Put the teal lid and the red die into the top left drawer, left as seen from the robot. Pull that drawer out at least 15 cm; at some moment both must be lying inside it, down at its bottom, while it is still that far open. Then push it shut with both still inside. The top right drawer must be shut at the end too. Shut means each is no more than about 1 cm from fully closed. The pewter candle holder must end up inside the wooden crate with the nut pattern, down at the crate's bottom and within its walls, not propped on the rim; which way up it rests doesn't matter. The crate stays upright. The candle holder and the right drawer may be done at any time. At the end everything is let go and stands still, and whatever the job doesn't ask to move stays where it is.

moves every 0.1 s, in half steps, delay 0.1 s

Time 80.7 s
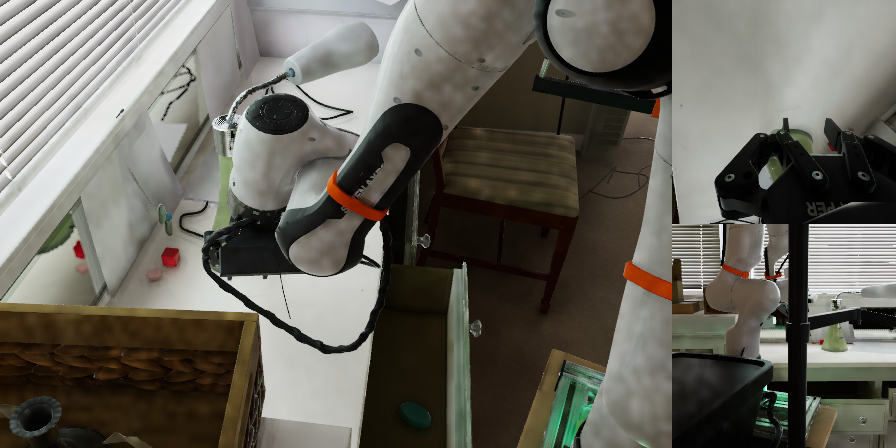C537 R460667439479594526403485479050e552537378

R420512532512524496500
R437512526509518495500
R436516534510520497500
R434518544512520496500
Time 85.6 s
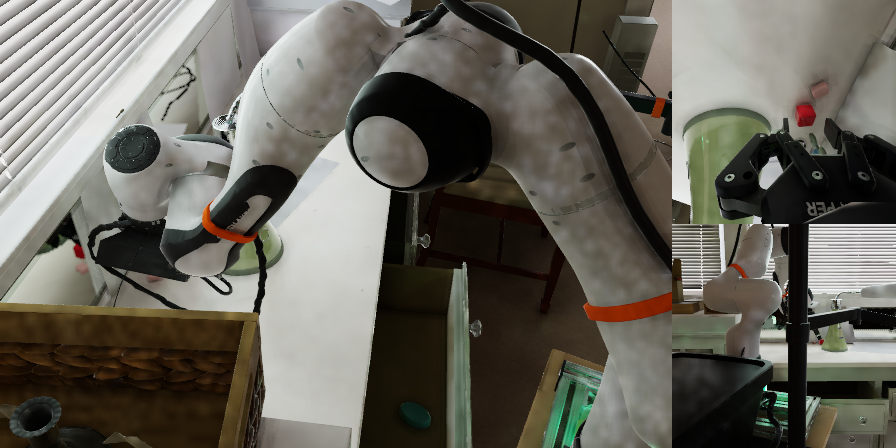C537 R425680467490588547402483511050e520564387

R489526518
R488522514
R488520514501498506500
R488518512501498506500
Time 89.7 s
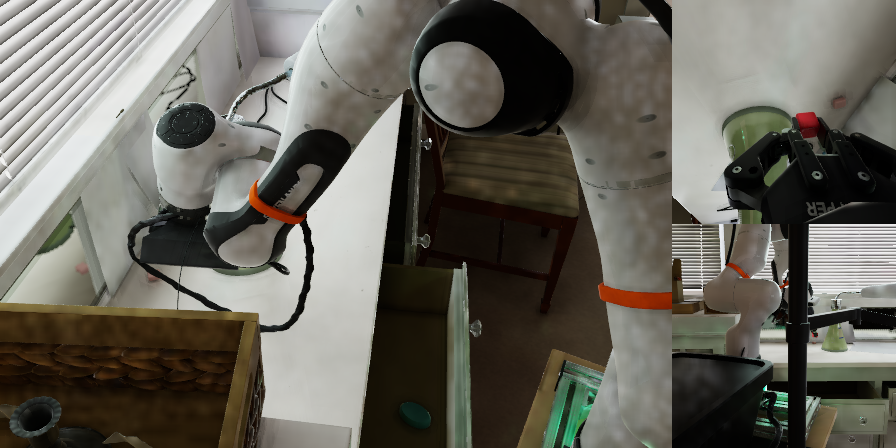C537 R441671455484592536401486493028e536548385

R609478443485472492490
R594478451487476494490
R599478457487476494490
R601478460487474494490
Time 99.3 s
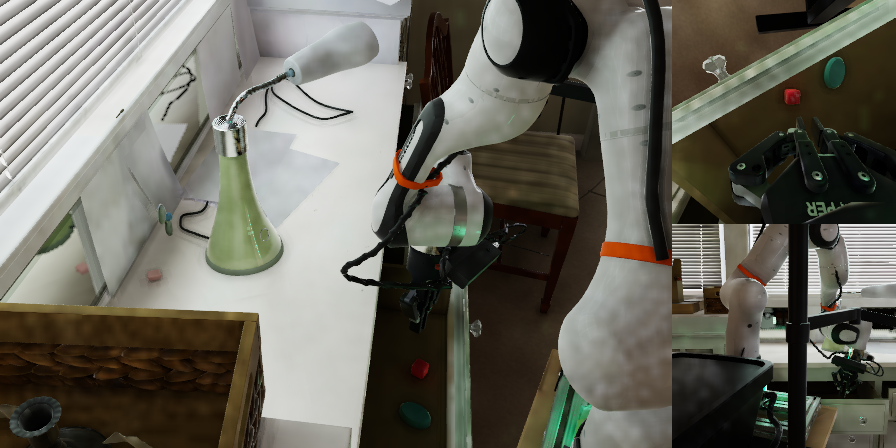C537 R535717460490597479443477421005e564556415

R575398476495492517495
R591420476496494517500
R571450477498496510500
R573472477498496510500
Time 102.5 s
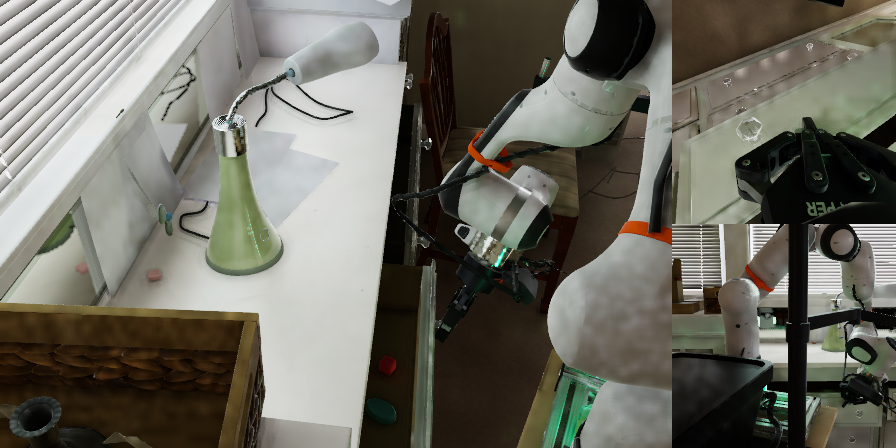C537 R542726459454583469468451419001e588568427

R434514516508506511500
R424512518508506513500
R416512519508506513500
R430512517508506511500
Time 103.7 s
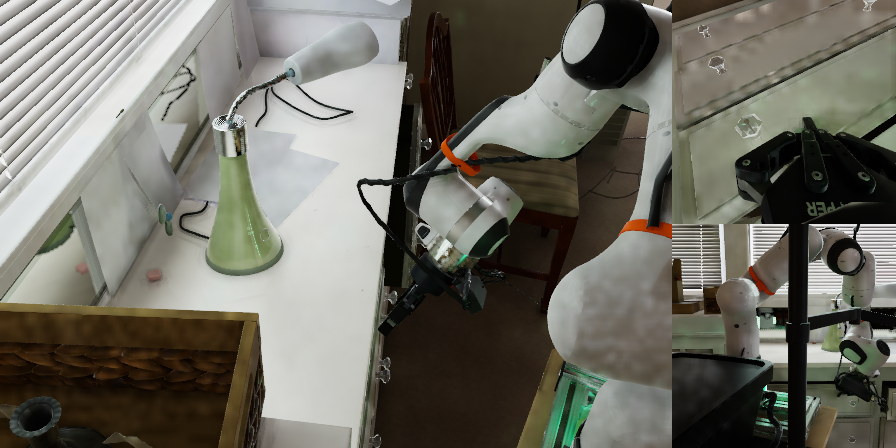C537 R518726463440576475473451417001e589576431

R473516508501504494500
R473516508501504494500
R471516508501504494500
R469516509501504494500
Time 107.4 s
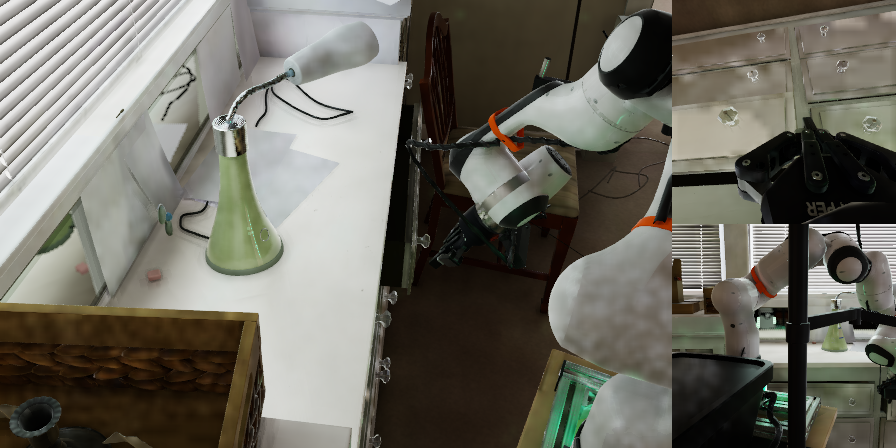C537 R549724512447583516471501404001e601582431

R501524575517498489500
R491524576519500489500
R481524562515500490500
R472524543511500490500
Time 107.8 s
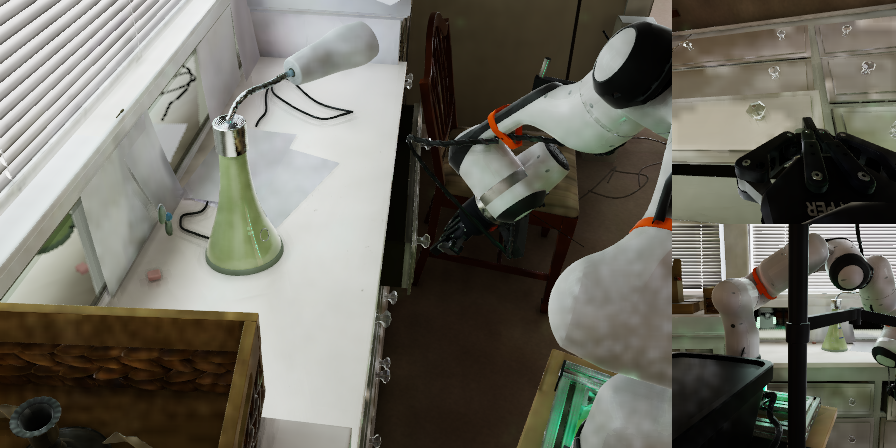C537 R549724522448583522471508405001e601587433

R469524525507500491500
R470522517505500491500
R472520512503500491500
R472520512503502491500
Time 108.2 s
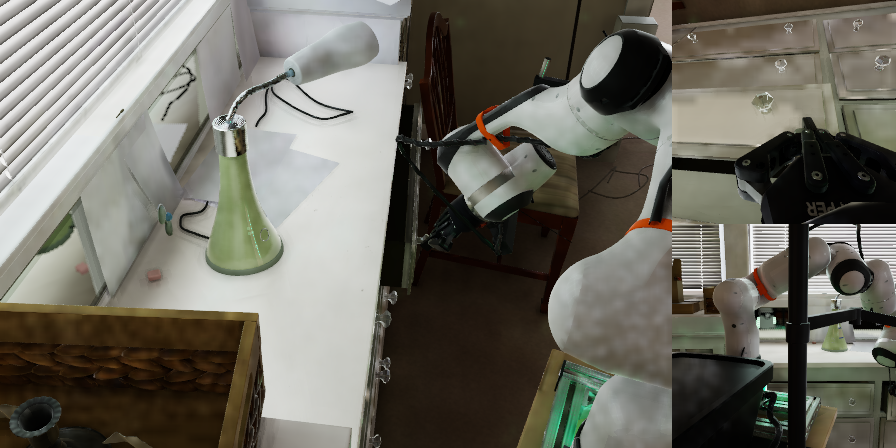C537 R544725524448582523473510404001e598589434

R471518510501504492500
R467520511501504492500
R451518512501504494500
R439518513501502494500
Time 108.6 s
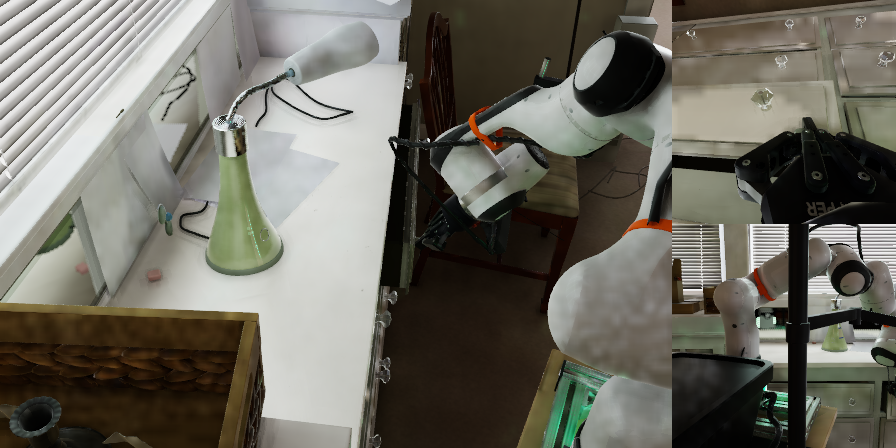C537 R541725525449582524472510404001e595590435

R425518515501502494500
R422518516501502492500
R431518515501504492500
R439518513501504492500
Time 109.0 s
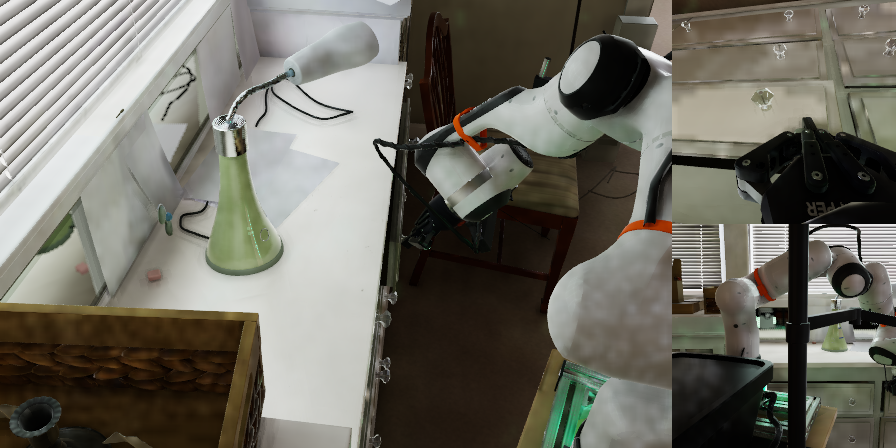C537 R532725526449582524473510404001e591591436

R451518512501504492500
R461518510501502494500
R473518508501502494500
R477518508501504494500
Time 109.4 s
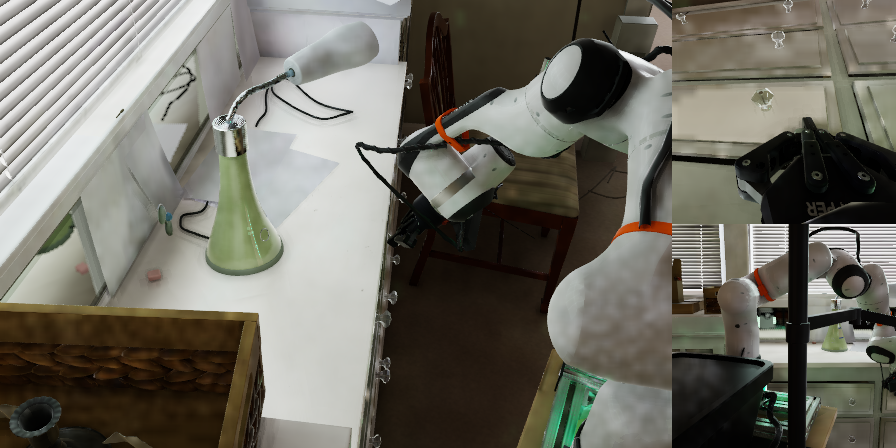C537 R526725527449582524473510404001e587592437

R477518508501504494500
R473518508501504492500
R469518509501502492500
R467518507501502492500
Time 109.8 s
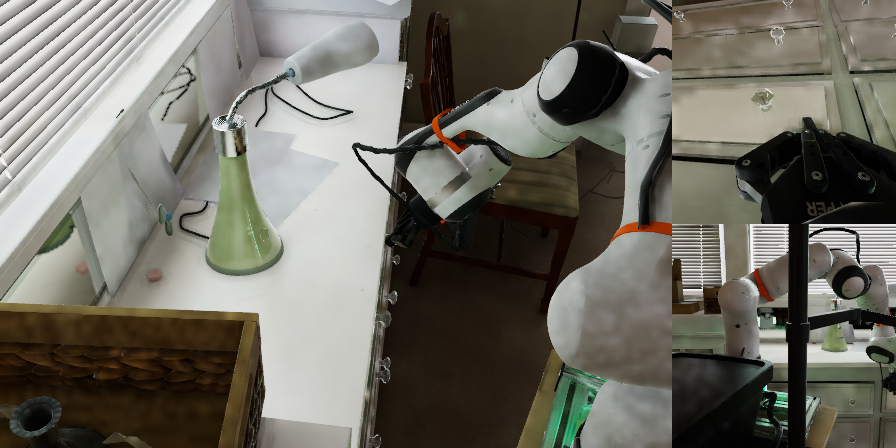C537 R525725527449583524472510404001e586593437

R469516507501502494500
R468514505501502494500
R468514505
R468514505
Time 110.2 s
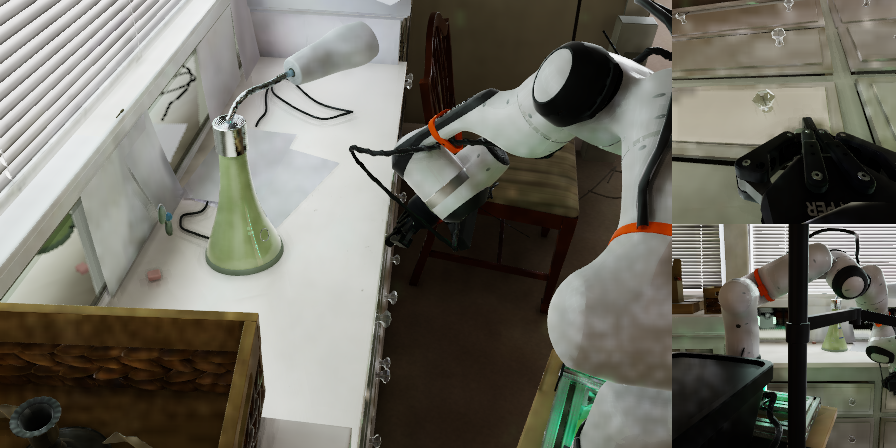C537 R525725528450583524472511405001e586593437

R468514505
R468514503
R468514503
R468514503
R468514503
R498506498
R525498494
R533496493
R560478483501502496540
R578464470501500496540
R584444453501498494540
R584428443499496492540
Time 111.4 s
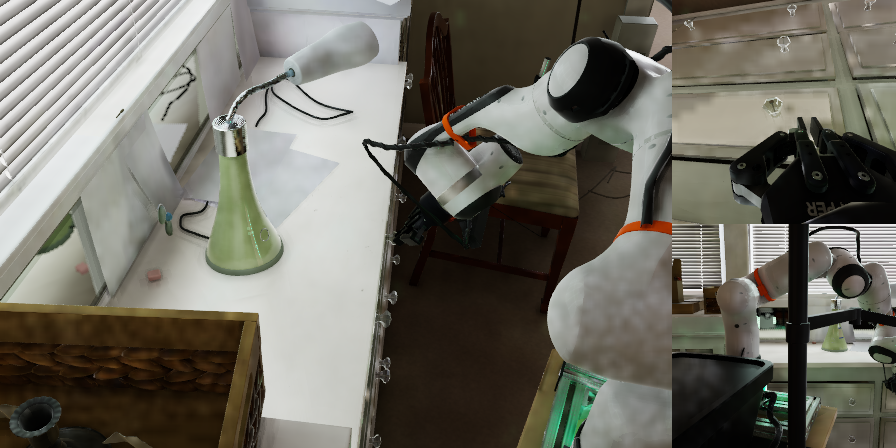C537 R534722529449582526470511405024e591589435

R558442445499496492540
R531460451499494492540
R509482456497494492540
R499496464497494492536
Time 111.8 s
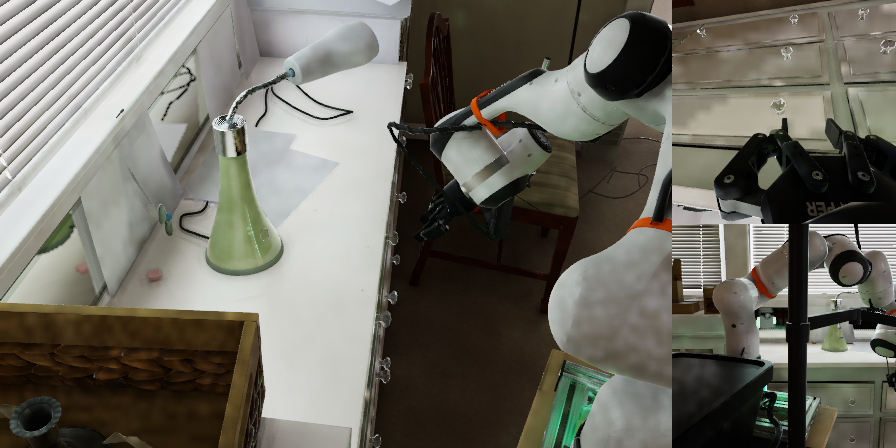C537 R541714525449582526470512405062e597582432

R497502470497496492526
R500502476497496492516
R503502479499498492507
R503500481499498492500
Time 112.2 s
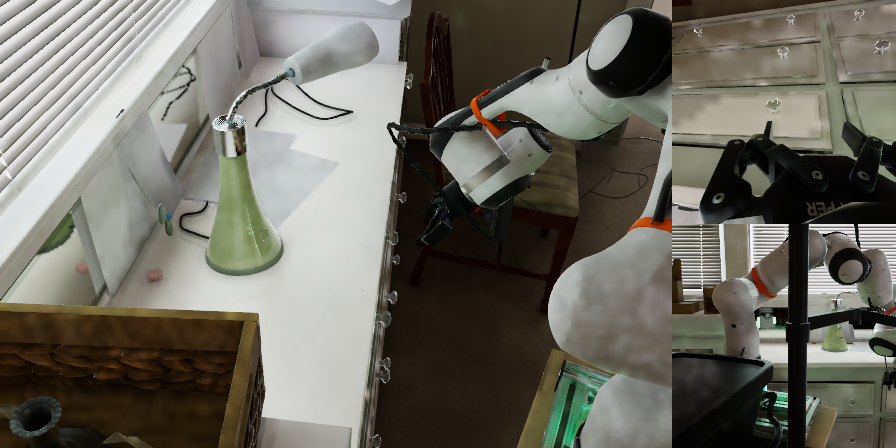C537 R541714524449582526470511405088e598581431

R503500481499498492500
R503500481499498492500
R503500481499498492500
R503500481499498492500
R504500485499498494500
R505500491499500494500
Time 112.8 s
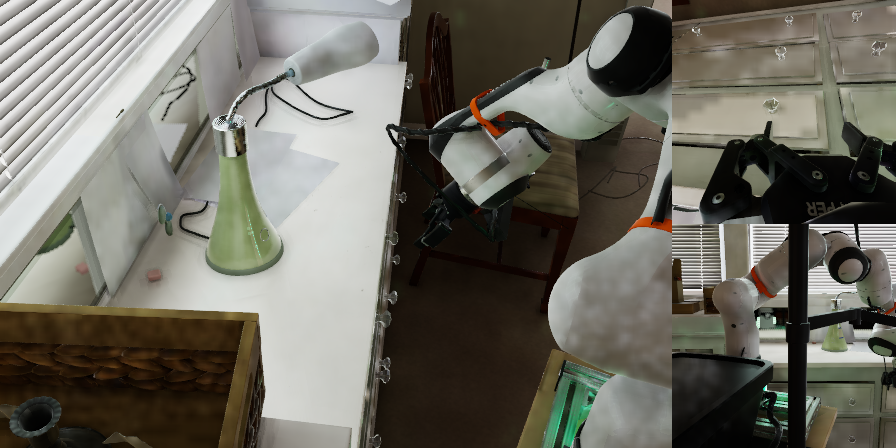C537 R540714522450583524472511405088e597581431

R508502497
R508504501
R506504501
R506506501
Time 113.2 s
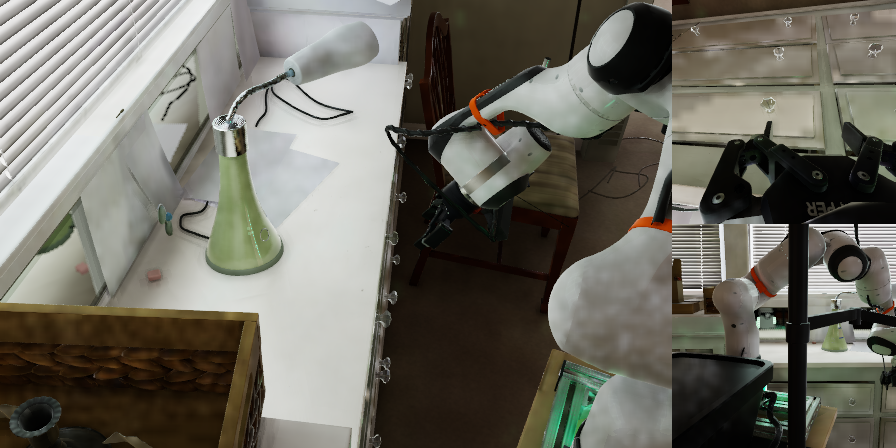C537 R540714521450583524473511404088e597580431

R504506501
R505504503
R507504503
R507504503
R507504503
R507504503
R505504503
R505504503
R502504502
hold
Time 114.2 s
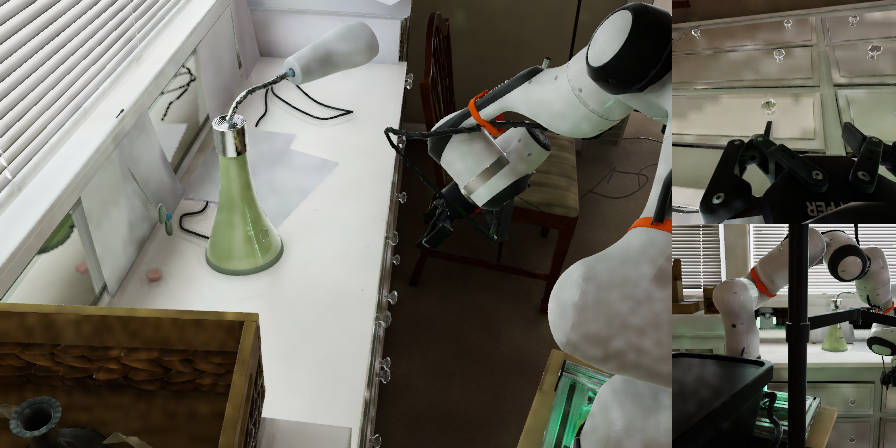C537 R541714521451584524472511405088e597580431

hold
hold
hold
hold
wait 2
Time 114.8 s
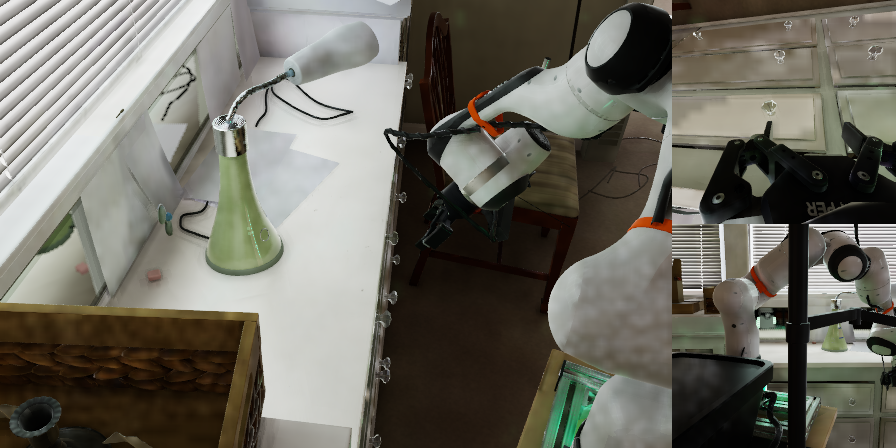C537 R541714522452584524472511405088e597580431

hold
hold
hold
hold
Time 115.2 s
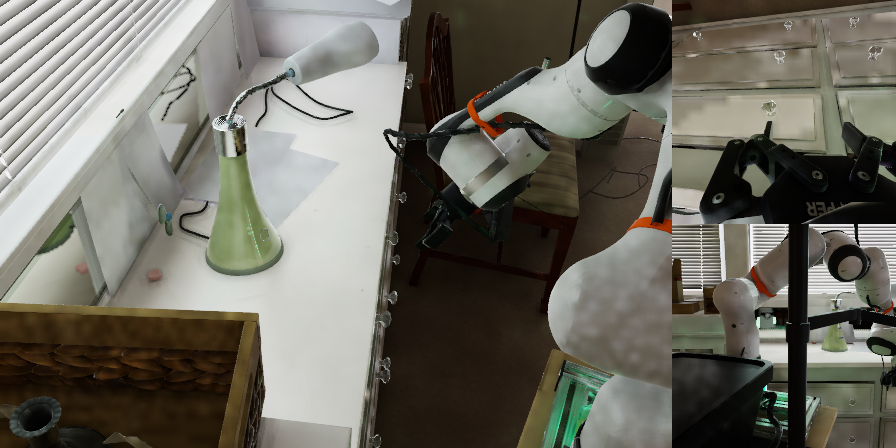C537 R541714522452584525471511405088e597580431

hold
hold
hold
hold
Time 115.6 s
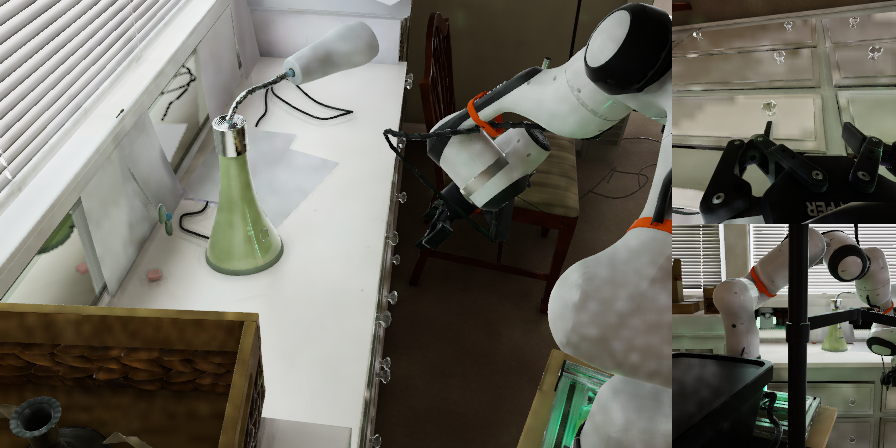C537 R541714522452584525471511405088e597580431

done
